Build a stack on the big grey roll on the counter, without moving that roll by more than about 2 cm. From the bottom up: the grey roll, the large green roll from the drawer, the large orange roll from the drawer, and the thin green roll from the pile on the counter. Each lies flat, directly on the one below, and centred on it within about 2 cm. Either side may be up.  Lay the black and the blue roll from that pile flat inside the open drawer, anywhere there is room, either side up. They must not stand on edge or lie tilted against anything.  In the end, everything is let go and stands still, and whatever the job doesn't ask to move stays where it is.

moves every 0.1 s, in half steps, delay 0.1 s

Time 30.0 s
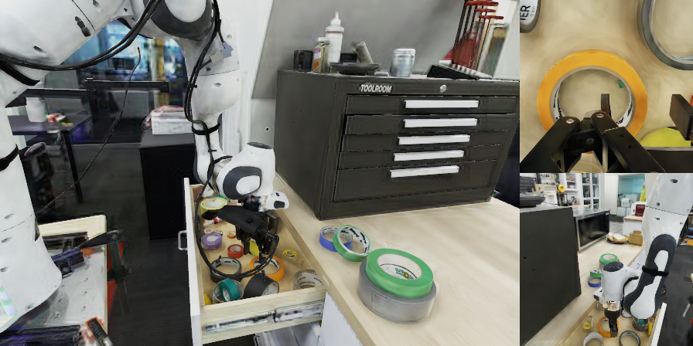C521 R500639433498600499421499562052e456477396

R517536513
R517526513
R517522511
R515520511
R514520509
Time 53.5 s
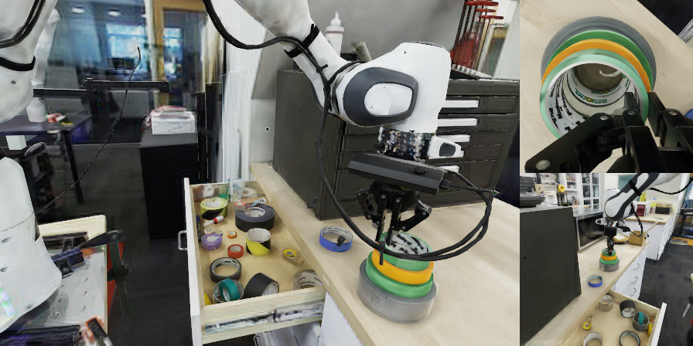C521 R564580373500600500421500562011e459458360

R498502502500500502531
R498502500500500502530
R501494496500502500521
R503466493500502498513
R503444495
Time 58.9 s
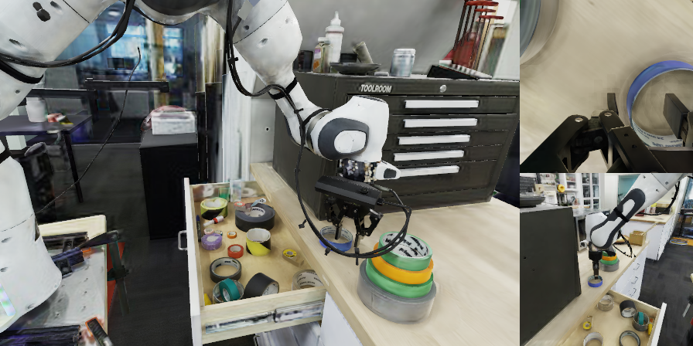C521 R559604407500600500422500562042e465473374

R513510503
R509508502
R504504501
hold
hold
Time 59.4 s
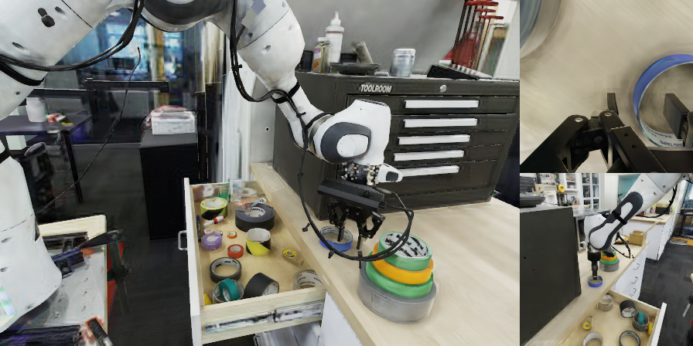C521 R561605407501600500422501562042e467475374

R498496498
R495496497
R495496497
R495498497
R495496497
R496496499
R496496501
R496496501
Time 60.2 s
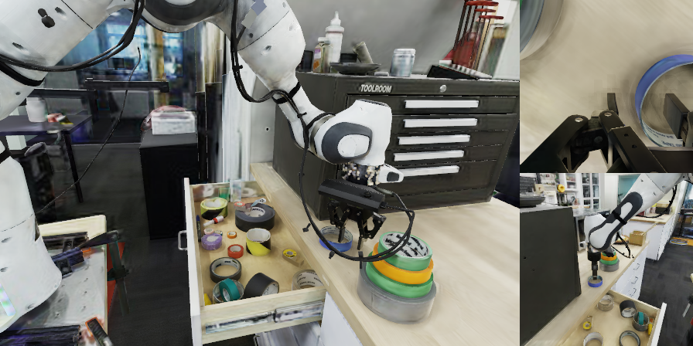C521 R561605407500600500422500562042e467475374

R496496501
R498496500
R498496500
R498496500
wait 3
R496502501
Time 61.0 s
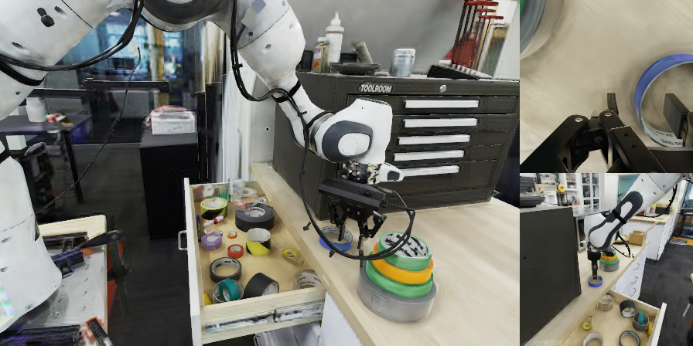C521 R561605407500600500422500562042e466475374

hold
R496502501500500500460
R496502501500500500460
R496502499500500500461
R498502498500500500471
R498500498500500500480
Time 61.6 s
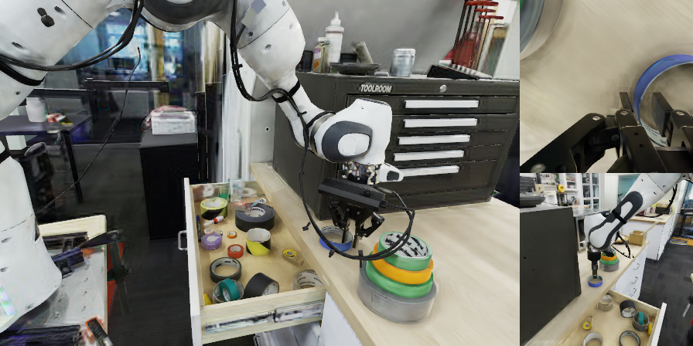C521 R561605407500600500422500562011e466475374

R500498498500500500489
hold
hold
R498480498
R496462499
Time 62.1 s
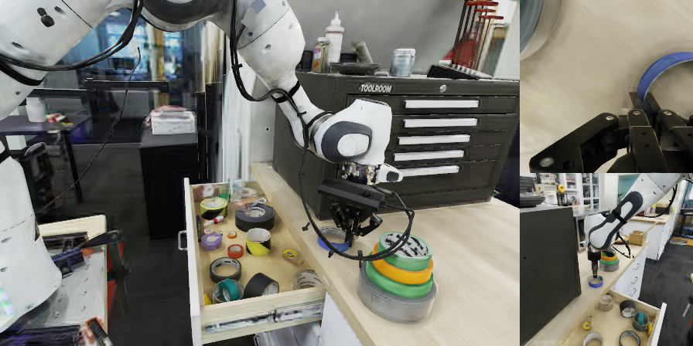C521 R560605407500600500422500562004e466473374

R469440499
R442424498500502500496
R396430500500506502496
R359440502500512502496
R331474506500518500496
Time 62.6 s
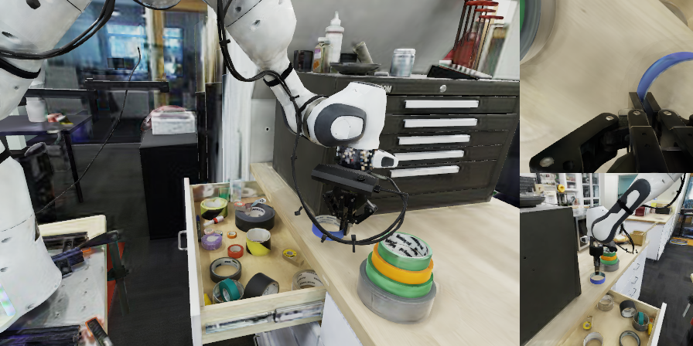C521 R551594407499600500422499563004e459464373

R320504510500520498496
R328542517500522498496
R341568522499524496496
R382600530501526496496
R416622537501526494496
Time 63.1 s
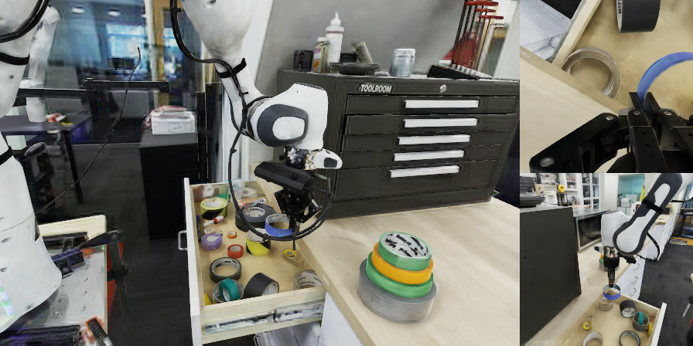C521 R519602411497600499429499570004e450455376

R459638538501524494496
R490654541501522496496
R514650536499520496496
R530640532499516496496
R538614526499512494496
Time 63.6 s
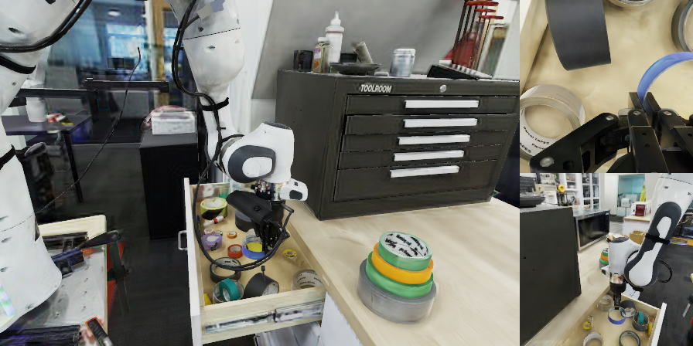C521 R509625416497600500437498577004e455464384

R542592522501510494496
R541560518501508494496
R536538515501506494496
R534522513499506494496
R531514512499506494496
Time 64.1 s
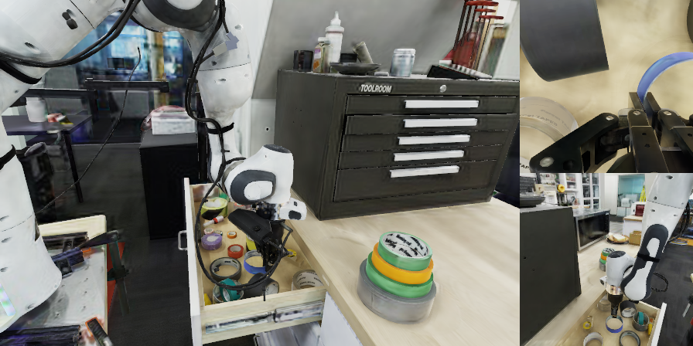C521 R510635418497600500438498579004e460474388

R529512510499506494496
R524514509499504496496
R520514508
R513514505
R509510502
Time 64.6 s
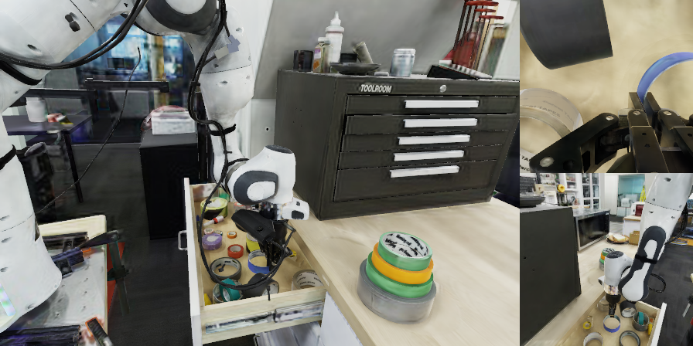C521 R513636419499600500440500580004e460476389

R504504501
hold
R498496498
R498496498
R496496499
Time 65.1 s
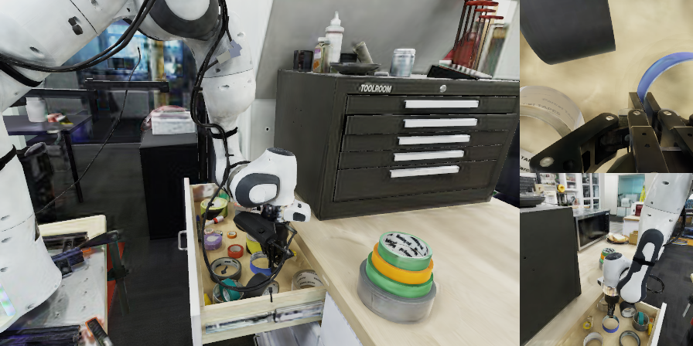C521 R514637419500600500440500580004e461477389

R496496499
R496496499
R496496499
R496496499
R496496499
R496496499
R496496499
R496496499
R496496499
R496496499
R498496498
R498496500
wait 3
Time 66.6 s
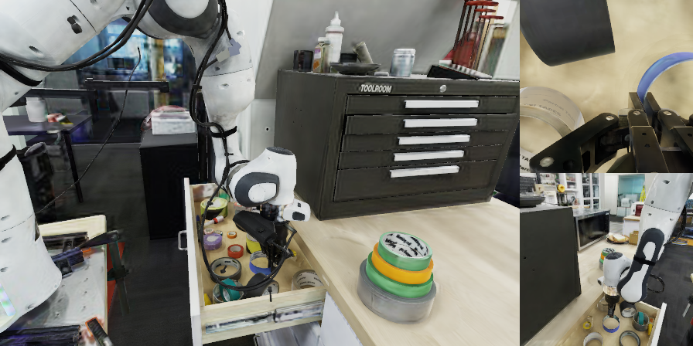C521 R514637419500600500440500580004e461477389

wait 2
R504512501
R509520504
R509530504
R509538504
R511544504
R513546505
R516538507
R516532509
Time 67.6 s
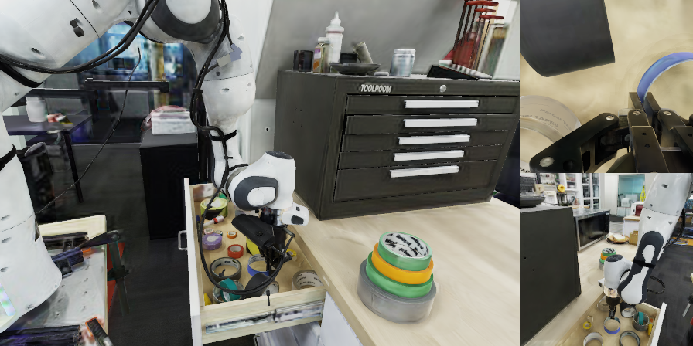C521 R513640418498600499440500580004e461479390

R518524508
R518520508
R518518508
R516520509
R514518507
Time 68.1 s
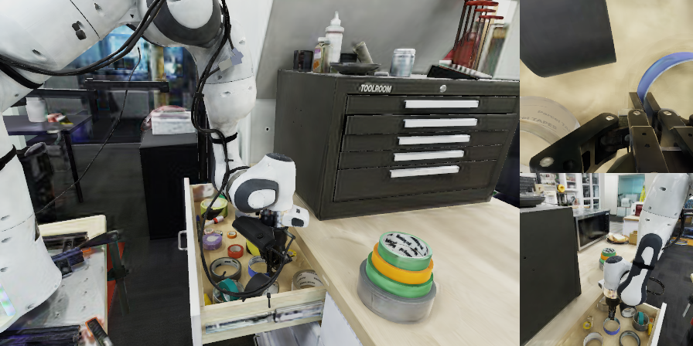C521 R514641419499600499440500580004e462480390

R509516504
R507510503
R502502502
hold
hold
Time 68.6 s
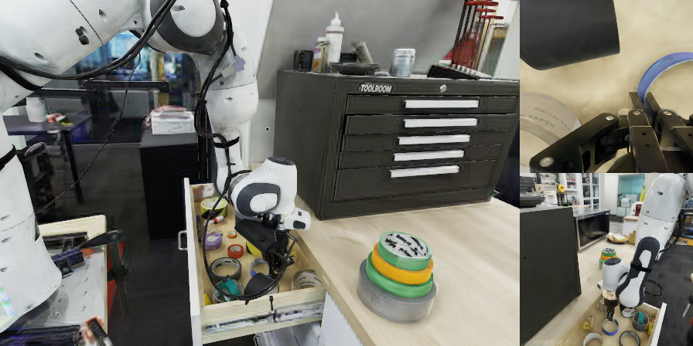C521 R515643420500600500440500580004e463483390

hold
hold
R498500498500500500536
R498498498500500500536
R498498498500500500534
R500498498500500500525
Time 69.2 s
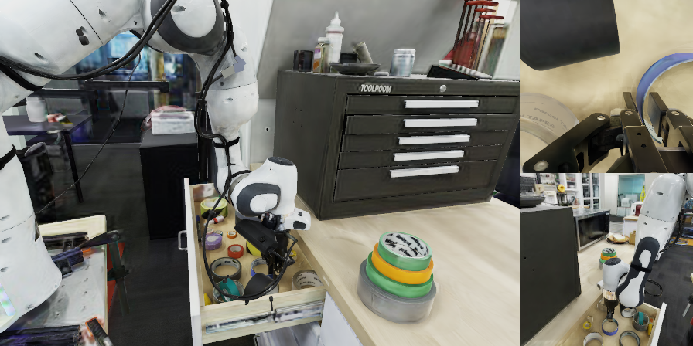C521 R515644420500600500440500580023e463482390

R500480498500500500517
R500462498500500500509
R493420497
R487380495
R470340486
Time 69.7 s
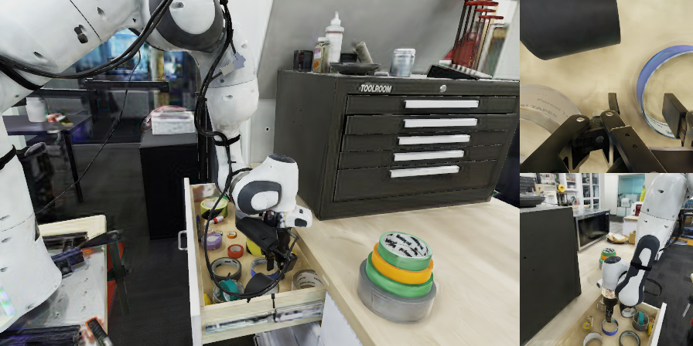C521 R517639421501600501440500580040e460477389

R455314479
R441304474
R432306470497500505500
R430328470
R432350472
